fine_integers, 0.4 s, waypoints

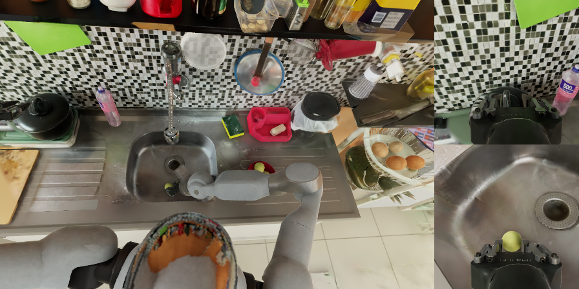R 348 183 16, 15 51 -85, 86 -49 -14, 34. L 395 707 367, 85 9 -53, 10 -99 0, 40. Camera -2 -3 1113, 50 2 -87, 23 -97 11
34770,18300,1639,-23591,-13117,-5491,3376,39494,70734,36656,-27002,-1419,-15033,4013

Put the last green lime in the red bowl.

34533,18054,3599,-23591,-13119,-5484,0,39501,70738,36659,-26997,-1424,-15033,3992
